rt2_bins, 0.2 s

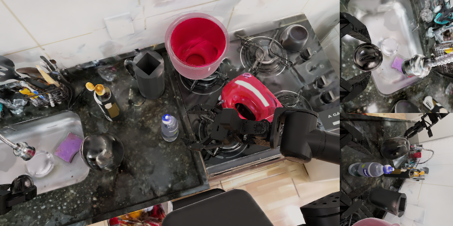R 369 -55 296, 46 75 -46, 85 -52 0, 82. L 341 494 196, 33 -18 -93, -33 -94 6, 79. Camera 156 45 1170, 28 -8 -95, -28 -96 0

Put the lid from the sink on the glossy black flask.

0 128 128 128 128 128 128 35 118 100 151 130 127 132 154
